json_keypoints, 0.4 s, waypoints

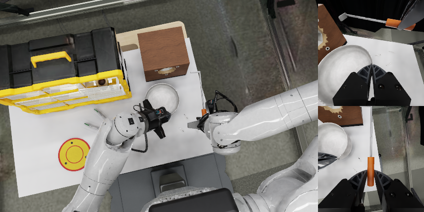R 239 -158 117, 26 -4 -97, -13 -99 0, 17. L 301 -38 64, 16 -65 -74, -97 -24 1, 4. Camera 155 31 1025, 19 -4 -98, -21 -98 0
{"right": {"points": [208.0, -153.8, 233.2, 241.3, -140.2, 117.2, 236.5, -176.4, 117.4]}, "left": {"points": [282.1, 40.2, 153.4, 289.3, -40.8, 64.3, 312.5, -35.0, 64.2]}}

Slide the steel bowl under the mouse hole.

{"right": {"points": [208.1, -153.8, 233.2, 240.2, -148.4, 117.3, 237.7, -168.3, 117.4]}, "left": {"points": [314.1, 8.4, 147.3, 318.0, -73.0, 58.6, 337.7, -69.6, 58.6]}}
